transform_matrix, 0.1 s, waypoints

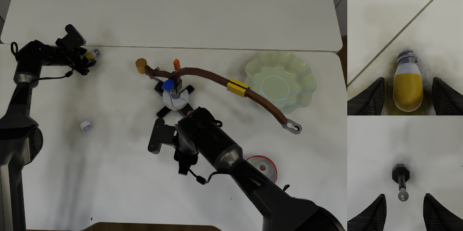R 315 -30 123, 7 6 -100, 99 -15 6, 35. L 633 316 21, 51 -37 -78, -69 -71 -12, 45. Camera 106 -16 863, 38 3 -93, 9 -100 0
right matrix: 0.147 0.987 0.070 0.315 0.987 -0.151 0.062 -0.030 0.072 0.060 -0.996 0.123; gripper: 0.035
left matrix: 0.510 -0.692 0.511 0.633 -0.596 -0.713 -0.370 0.316 0.621 -0.116 -0.775 0.021; gripper: 0.045

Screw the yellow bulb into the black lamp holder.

right matrix: 0.134 0.988 0.074 0.314 0.988 -0.139 0.066 -0.030 0.075 0.064 -0.995 0.123
left matrix: 0.512 -0.687 0.516 0.633 -0.595 -0.717 -0.364 0.315 0.620 -0.121 -0.775 0.023; gripper: 0.040
